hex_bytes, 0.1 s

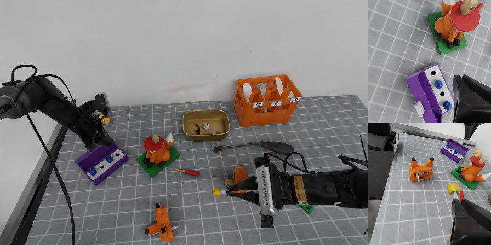R 95 473 194, -85 50 16, 5 -23 97, 3. L -236 484 352, 41 91 3, 38 -14 -91, 3. Camera 616, -3 75 66, 100 3 0

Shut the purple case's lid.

7D67F18068127D77EFFFF7A17857F08277B3874FFF
